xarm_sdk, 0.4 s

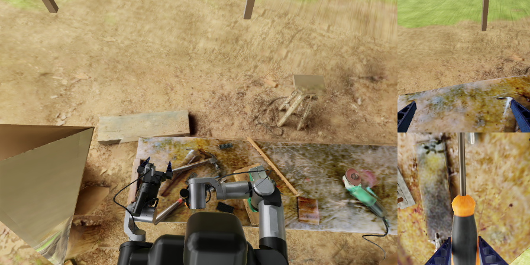R 282 39 79, 14 -1 -99, -79 -61 -11, 29. L 439 225 205, 95 -13 -27, -14 -99 -1, 103. Camera 73 20 1327, 43 1 -91, 4 -100 1
right.set_servo_cartesian([281.7, 38.7, 79.0, -173.9, -5.3, -53.0])
right.set_gripper_position(240)
left.set_servo_cartesian([438.7, 225.0, 204.5, -177.2, -74.6, -10.8])
left.set_gripper_position(850)

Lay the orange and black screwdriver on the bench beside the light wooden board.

right.set_servo_cartesian([319.5, 5.5, 80.8, -174.0, -5.1, -48.3])
right.set_gripper_position(0)
